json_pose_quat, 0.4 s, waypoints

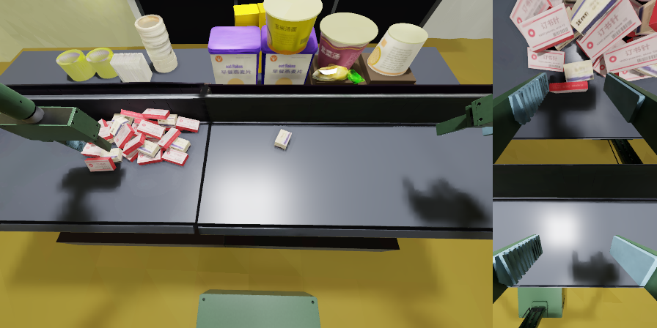R 624 -408 191, 37 0 -93, -1 -100 0, 86. L 646 461 83, 17 1 -99, 0 -100 -1, 70. Base. Head 14 41. Camera 366 32 520, 46 3 -89, 2 -100 -2
{"right": {"position": [0.624, -0.408, 0.191], "rotation": [0.002, -0.982, 0.003, -0.187], "gripper": 0.086}, "left": {"position": [0.646, 0.461, 0.083], "rotation": [0.005, -0.996, 0.003, -0.085], "gripper": 0.070}, "base": [0.000, 0.000, 0.000], "head": [0.244, 0.712]}

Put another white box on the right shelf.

{"left": {"position": [0.656, 0.458, 0.034], "rotation": [0.007, -0.996, 0.003, -0.088]}, "head": [0.243, 0.712]}
